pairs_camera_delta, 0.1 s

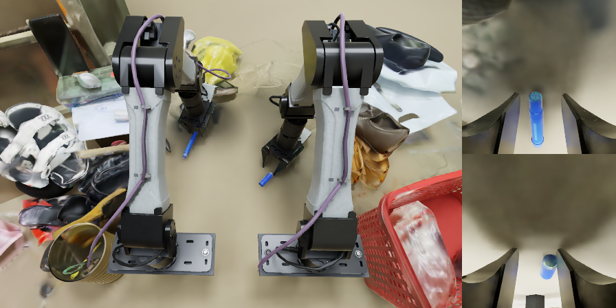R 126 40 812, -11 60 79, 74 59 -34, 38. L -115 -78 877, 7 34 94, 94 29 -17, 41. Camera 743, -1 -49 -87

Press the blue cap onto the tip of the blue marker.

R: position x=-9 y=+21 z=-9 rotation rx=-5.6 ry=-4.1 rz=+1.3 grip=+1 | L: position x=-6 y=+10 z=+1 rotation rx=-1.0 ry=-0.6 rz=-0.9 grip=+1
